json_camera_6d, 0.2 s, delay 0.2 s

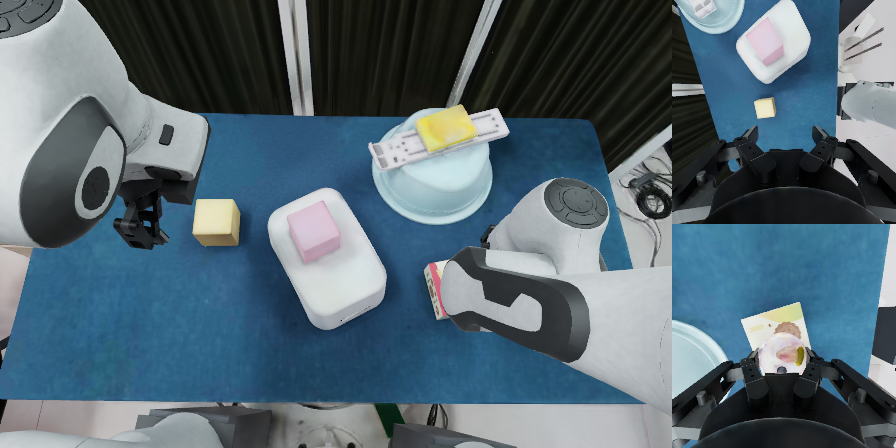R 262 97 796, -1 37 93, -8 93 -37, 63. L -221 -24 591, -3 35 93, -12 93 -36, 85. Camera 849, 1 -37 -93
{"right": {"position": [0.262, 0.097, 0.796], "rotation": [0.997, 0.080, -0.024, -0.083, 0.925, -0.370], "gripper": 0.063}, "left": {"position": [-0.221, -0.024, 0.591], "rotation": [0.992, 0.124, -0.014, -0.121, 0.927, -0.355], "gripper": 0.085}}

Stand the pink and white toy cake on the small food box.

{"right": {"position": [0.261, 0.097, 0.793], "rotation": [0.997, 0.080, -0.024, -0.083, 0.925, -0.371], "gripper": 0.085}, "left": {"position": [-0.221, -0.024, 0.591], "rotation": [0.992, 0.124, -0.014, -0.121, 0.927, -0.355], "gripper": 0.085}}
